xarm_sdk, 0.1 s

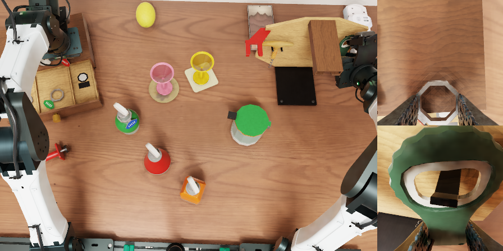R 505 -413 116, 80 22 -55, 24 -97 -4, 33. L 521 314 90, 34 9 -94, 23 -97 -1, 36. Camera 47 -26 869, 32 1 -95, 3 -100 0
right.set_servo_cartesian([504.8, -413.3, 116.4, -176.1, -56.4, 10.6])
right.set_gripper_position(292)
left.set_servo_cartesian([520.6, 313.6, 89.7, -179.5, -20.7, 13.1])
left.set_gripper_position(323)

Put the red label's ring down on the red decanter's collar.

right.set_servo_cartesian([504.8, -413.6, 116.4, -176.1, -56.4, 10.6])
right.set_gripper_position(0)
left.set_servo_cartesian([536.1, 317.6, 119.3, -179.9, -24.9, 13.2])
left.set_gripper_position(0)
